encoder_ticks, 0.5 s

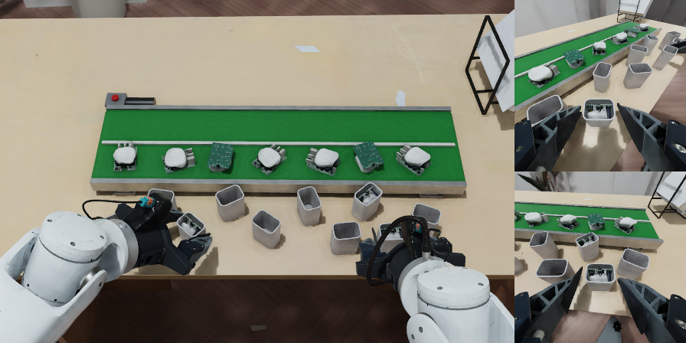R joints -98 -59 70 -112 42 41 -28, 454 -175 44, 74 8 -66, 11 -99 0, 56. L joints 84 -46 -61 -100 -29 34 -16, 457 139 43, 57 -49 -67, -66 -76 -1, 56. Camera 3 -3 869, 57 4 -82, 4 -100 -2
935,1371,2840,773,2526,2509,1732,56,3003,1519,1351,906,1717,2433,1869,56

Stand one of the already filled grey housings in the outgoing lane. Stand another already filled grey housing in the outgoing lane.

940,1378,2824,795,2528,2486,1733,16,3001,1511,1361,926,1722,2423,1867,17
